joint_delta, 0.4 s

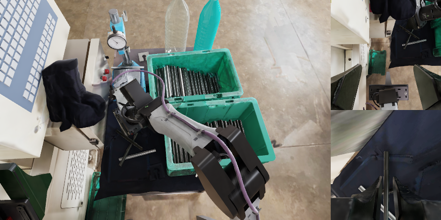R joints 37 122 87 -21 -23 5, 352 123 49, 17 62 -76, 67 -64 -38, 17. L joints 8 48 93 -81 7 5, 155 234 369, 81 -1 -59, -1 -100 0, 87. Camera 107 -10 706, 43 -2 -90, -5 -100 0

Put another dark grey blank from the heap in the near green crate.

R499493499488499500500 L500500500500500500501
